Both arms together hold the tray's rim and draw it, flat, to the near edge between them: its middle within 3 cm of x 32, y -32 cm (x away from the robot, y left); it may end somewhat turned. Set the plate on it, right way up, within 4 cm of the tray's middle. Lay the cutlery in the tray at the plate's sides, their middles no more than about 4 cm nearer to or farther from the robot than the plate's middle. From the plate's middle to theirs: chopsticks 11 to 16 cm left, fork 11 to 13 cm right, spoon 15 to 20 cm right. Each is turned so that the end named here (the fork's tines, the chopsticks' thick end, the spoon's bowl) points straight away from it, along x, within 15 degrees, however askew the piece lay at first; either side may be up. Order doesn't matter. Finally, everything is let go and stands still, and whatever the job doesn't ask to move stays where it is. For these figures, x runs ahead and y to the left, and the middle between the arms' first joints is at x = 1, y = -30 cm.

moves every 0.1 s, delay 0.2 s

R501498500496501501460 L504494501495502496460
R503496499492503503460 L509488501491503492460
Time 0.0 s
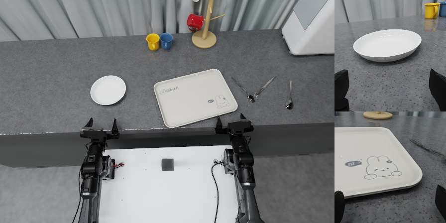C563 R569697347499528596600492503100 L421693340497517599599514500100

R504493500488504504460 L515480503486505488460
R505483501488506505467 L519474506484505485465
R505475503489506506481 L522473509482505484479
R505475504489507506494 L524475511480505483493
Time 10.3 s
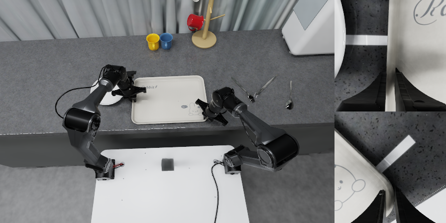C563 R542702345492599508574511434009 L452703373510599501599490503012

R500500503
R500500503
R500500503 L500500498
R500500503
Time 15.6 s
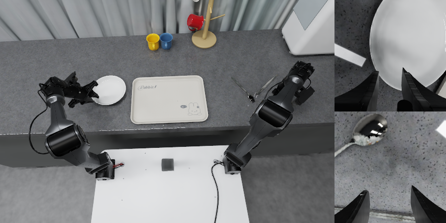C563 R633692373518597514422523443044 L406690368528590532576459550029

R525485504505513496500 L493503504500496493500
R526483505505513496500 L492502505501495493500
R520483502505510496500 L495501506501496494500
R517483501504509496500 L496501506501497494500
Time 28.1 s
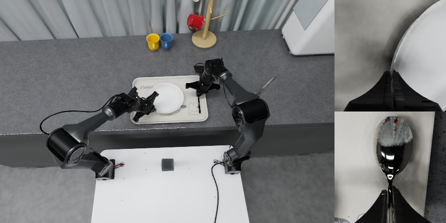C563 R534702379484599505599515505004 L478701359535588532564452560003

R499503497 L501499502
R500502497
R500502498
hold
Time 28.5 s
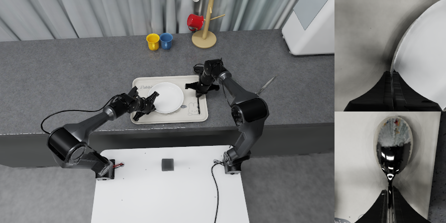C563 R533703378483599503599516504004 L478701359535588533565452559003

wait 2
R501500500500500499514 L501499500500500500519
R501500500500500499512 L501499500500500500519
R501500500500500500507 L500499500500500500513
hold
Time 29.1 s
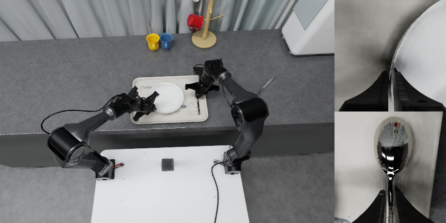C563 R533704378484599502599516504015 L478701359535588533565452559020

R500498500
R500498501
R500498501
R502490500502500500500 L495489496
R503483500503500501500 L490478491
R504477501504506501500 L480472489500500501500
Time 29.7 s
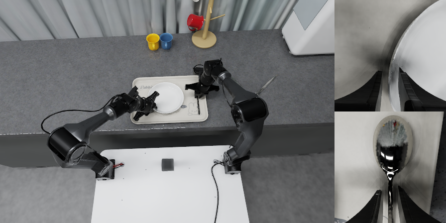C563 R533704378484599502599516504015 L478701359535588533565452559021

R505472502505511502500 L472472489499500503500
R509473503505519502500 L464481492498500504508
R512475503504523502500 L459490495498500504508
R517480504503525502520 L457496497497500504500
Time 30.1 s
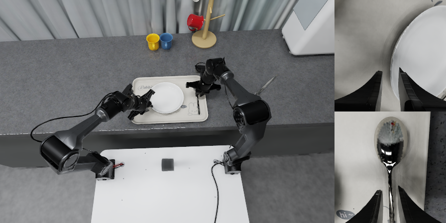C563 R535698377482598506598518496015 L470692357533588534566453559025

R520484505502526501520 L457500496497500504500
R523489506501526501510 L457503495496501504500
R524493506501526500500 L457504494496501504500
R525495506500526500500 L458504494495501503500
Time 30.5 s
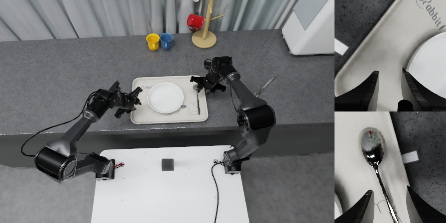C563 R540693378484598511593519469035 L456689357528590534567456560029

R525496505500526500500 L459504494495501503500
R525496505500526501500 L459504494495501503500
R525497505500526501500 L460503494495501503500
R525497505500526501500 L461501495495501502500
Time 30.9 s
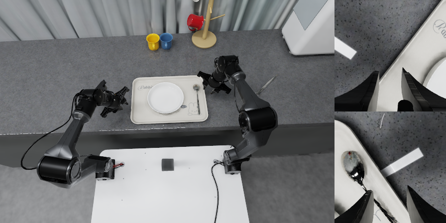C563 R548692380487598514581519444035 L440689357523592533569461561029

R526497505500526500500 L462500496496501501500
R526496504501526500500 L463501496496501501500
R526496504501526500500 L463503496495501501500
R526496504501526500500 L464503497494502500500
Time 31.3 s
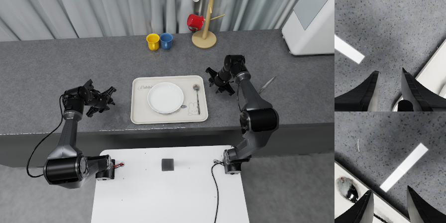C563 R555692381490598515561518423035 L425687357518593532570465562029

R526497505501525501500 L464503497494502500500
R527497505501525501500 L469503497495502499500
R527497506501525500500 L473503496495501499500
R526496506501526500500 L486504496496501498500
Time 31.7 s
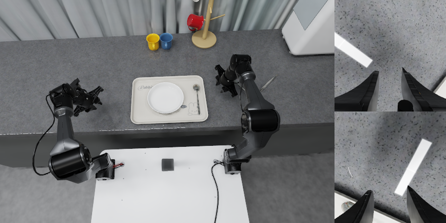C563 R563691382493598517536518409035 L410687357513595530572470563029

R526496507502526500500 L498504496496501496500
R527496507502526501500 L505505496496501495500
R528497507502526501500 L506505496496501495500
R528497508502526501500 L507505496497501495500
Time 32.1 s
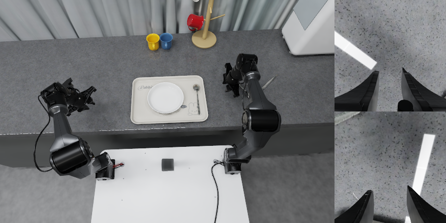C563 R570691383496598518509518402035 L405687357512595529573472563029

R527498508501525501500 L507504496497501495500
R527498509502525501500 L506503497497501496500
R528498508502525501500 L505503498498500497500
R528498508502526501500 L503502499
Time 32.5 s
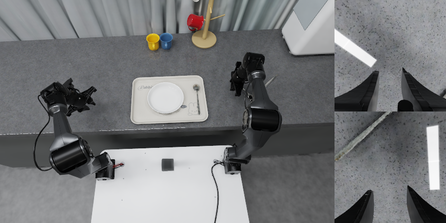C563 R577690384499598519481518404035 L406687356514595527572471563029

R529498508502526501500
R521499507501518499500
R520499506502516499500
R519498506502515499500
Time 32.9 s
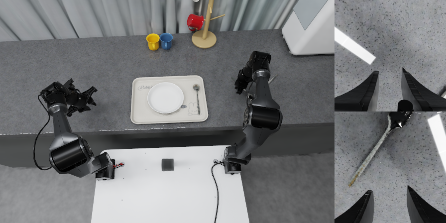C563 R584690385501598519455517412035 L407688356515595526572471563029

R520498506502515500500
R516498506502511499500
R514498506502509499500
R513498506502509499500
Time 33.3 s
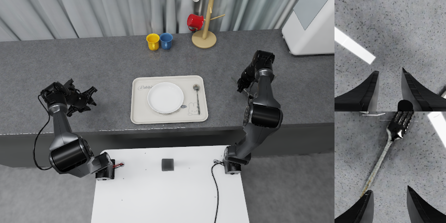C563 R588689386503598519443517420035 L407688356516595526572471563029

R515498506502510499500
R515498506502511499500
R515498506502511499500
R513498505502508499500
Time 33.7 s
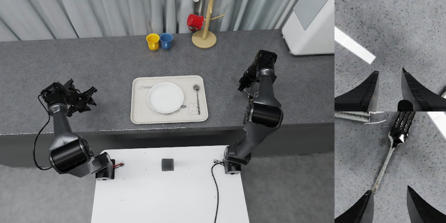C563 R591689386503598519435517425035 L407688356516595526572471563029

R510498505502505498500
R508498504502502498500
R507498505501501498500
R507498505501501497500
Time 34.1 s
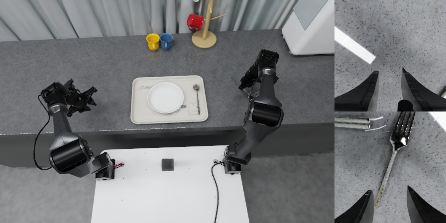C563 R592689386504598519431516430035 L407688356516595526572471563029

R506498504502501497500
R505499503
R504499502
R502500501
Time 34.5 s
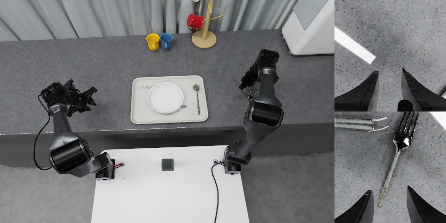C563 R593689387505598520431518430035 L407688356516595526572471563029

hold
hold
hold
hold
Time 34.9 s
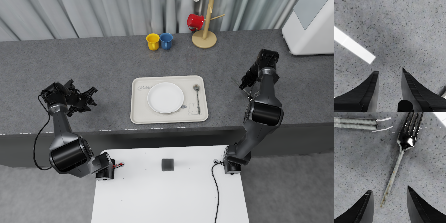C563 R594689388506598521431519431035 L407688356516595526572471563029

hold
R502513497495501502505
R504525495491502503505
R505535494488503504500
R504539493487503505500
R503532494489502504500
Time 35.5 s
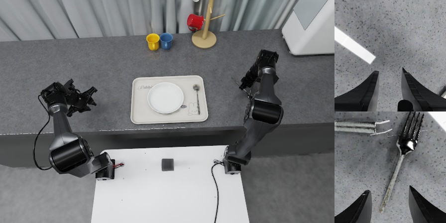C563 R595695387505599515429514431040 L407688356516595526572471563029

R501525495492501503500
R500516496494501502500
R500511497496501502500
R499507496496501501500
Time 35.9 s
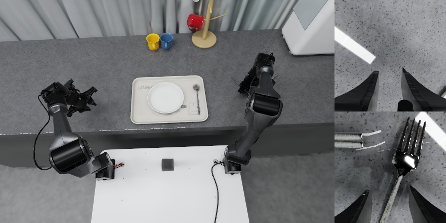C563 R596704387502600505428505431040 L407688356516595526572471563029

R499504496497501501500
R499503496497501501461
R499503496497501501461
R499503497497501501477
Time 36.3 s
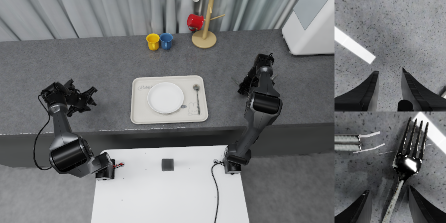C563 R596705387502600504428504431024 L407688356516595526572471563029

R499503496
R499502497
R499502497
R499494498502500499496
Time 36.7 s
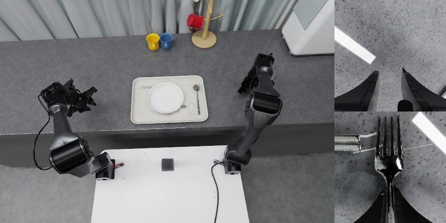C563 R596705387502600504428504431005 L407688356516595526572471563029

R499485498505500498496
R499475498508500497496
R500464499510500497496
R500469501509500497496
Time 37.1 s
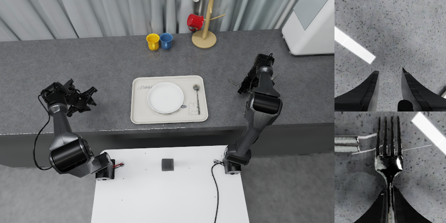C563 R596704386502600505428505431005 L407688356516595526572471563029

R500479501506500498496
R499487502504500499496
R499489502504500499496
R499489502504500499496
